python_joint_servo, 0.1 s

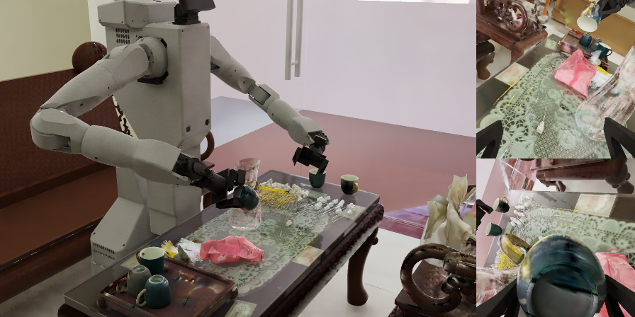R joints -12 -72 33 105 -97 -38 16, 529 -277 244, 36 75 -56, 37 -66 -65, 70. L joints 14 53 -37 -91 56 8 54, 524 183 190, 20 -96 -19, -90 -26 36, 89. Camera 1363 -1508 912, -53 77 -34, 82 57 0
right.servo_j([-0.217, -1.265, 0.577, 1.828, -1.690, -0.669, 0.280])
right.gripper.move(0.070)
left.servo_j([0.242, 0.930, -0.640, -1.586, 0.972, 0.141, 0.947])
left.gripper.move(0.089)

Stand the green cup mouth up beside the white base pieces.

right.servo_j([-0.242, -1.172, 0.581, 1.802, -1.709, -0.659, 0.315])
right.gripper.move(0.029)
left.servo_j([0.250, 0.867, -0.639, -1.555, 1.002, 0.112, 0.959])
left.gripper.move(0.090)
